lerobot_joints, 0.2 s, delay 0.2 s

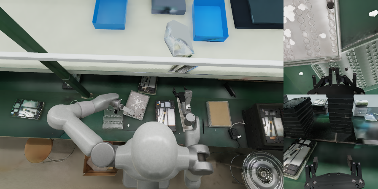R joints -22 8 2 -121 7 25 7, 459 -217 198, 95 15 -29, 16 -99 1, 71. L joints -91 50 133 -104 -15 27 -42, 321 254 34, 0 0 -100, -94 34 0, 8. Camera 61 46 1282, 30 2 -95, 4 -100 -1
{"right_j1.pos": -22.3, "right_j2.pos": 8.3, "right_j3.pos": 2.5, "right_j4.pos": -121.2, "right_j5.pos": 6.7, "right_j6.pos": 25.5, "right_j7.pos": 7.4, "right_grip.pos": 100, "left_j1.pos": -90.6, "left_j2.pos": 50.4, "left_j3.pos": 133.1, "left_j4.pos": -104.4, "left_j5.pos": -14.7, "left_j6.pos": 26.7, "left_j7.pos": -41.8, "left_grip.pos": 11}

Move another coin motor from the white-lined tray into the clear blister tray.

{"right_j1.pos": -22.3, "right_j2.pos": 8.3, "right_j3.pos": 2.5, "right_j4.pos": -121.2, "right_j5.pos": 6.7, "right_j6.pos": 25.5, "right_j7.pos": 7.4, "right_grip.pos": 100, "left_j1.pos": -87.1, "left_j2.pos": 50.5, "left_j3.pos": 131.0, "left_j4.pos": -102.2, "left_j5.pos": -11.4, "left_j6.pos": 24.6, "left_j7.pos": -42.7, "left_grip.pos": 1}
